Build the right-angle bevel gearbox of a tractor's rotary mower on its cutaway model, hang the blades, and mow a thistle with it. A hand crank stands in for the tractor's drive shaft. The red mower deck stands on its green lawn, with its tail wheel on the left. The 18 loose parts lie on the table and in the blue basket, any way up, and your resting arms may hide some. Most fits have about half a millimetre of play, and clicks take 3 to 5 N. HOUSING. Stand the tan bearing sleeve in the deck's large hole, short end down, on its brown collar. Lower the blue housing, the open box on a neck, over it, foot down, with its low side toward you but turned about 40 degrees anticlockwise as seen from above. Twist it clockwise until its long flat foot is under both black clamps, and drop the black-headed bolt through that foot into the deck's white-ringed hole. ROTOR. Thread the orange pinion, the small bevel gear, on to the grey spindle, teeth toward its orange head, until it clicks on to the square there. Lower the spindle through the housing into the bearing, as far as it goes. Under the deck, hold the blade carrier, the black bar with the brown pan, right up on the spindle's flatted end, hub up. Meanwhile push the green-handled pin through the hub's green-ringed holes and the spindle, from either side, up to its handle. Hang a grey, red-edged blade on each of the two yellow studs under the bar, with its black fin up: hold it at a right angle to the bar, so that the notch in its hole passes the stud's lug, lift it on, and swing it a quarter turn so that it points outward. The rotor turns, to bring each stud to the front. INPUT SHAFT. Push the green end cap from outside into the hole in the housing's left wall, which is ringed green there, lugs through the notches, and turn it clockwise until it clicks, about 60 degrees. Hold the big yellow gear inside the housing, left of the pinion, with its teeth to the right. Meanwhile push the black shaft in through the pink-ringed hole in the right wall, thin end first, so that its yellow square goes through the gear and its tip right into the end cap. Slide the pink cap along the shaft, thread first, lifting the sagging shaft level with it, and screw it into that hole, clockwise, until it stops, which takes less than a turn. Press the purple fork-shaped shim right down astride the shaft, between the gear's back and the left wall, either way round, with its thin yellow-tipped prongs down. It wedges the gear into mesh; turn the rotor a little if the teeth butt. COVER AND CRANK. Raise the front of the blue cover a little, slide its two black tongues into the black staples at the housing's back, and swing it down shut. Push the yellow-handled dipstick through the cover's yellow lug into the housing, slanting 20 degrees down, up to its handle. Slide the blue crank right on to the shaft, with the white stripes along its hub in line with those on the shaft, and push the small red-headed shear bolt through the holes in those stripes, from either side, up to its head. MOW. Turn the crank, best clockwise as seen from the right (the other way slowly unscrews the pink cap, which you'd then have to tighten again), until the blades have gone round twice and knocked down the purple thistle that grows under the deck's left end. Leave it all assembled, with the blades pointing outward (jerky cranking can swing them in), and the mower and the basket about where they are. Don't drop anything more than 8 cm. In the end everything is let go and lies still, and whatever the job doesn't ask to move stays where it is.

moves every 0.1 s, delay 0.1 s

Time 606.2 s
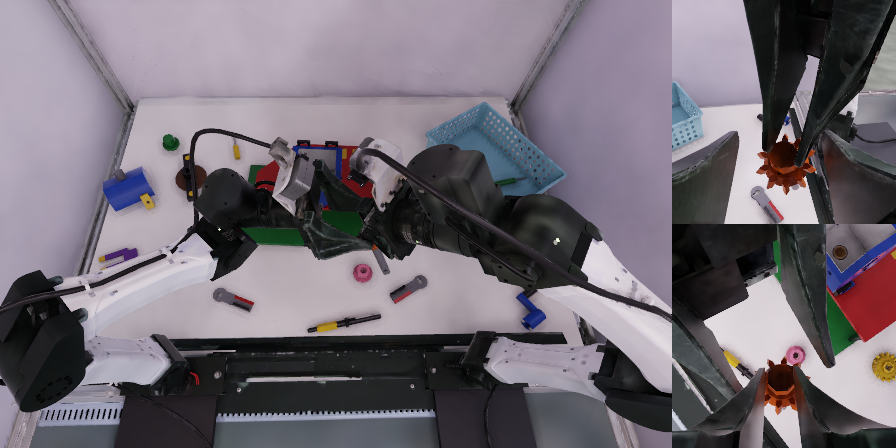C562 R510630315437562546556495583020 L514626314597482486485495401060

R500493501503500503490 L502525497493503508500
R500493501503500503490 L502525498493502508500
R500493501503500503490 L498521499493503508500
R499491501503500503490 L494516500494503508500
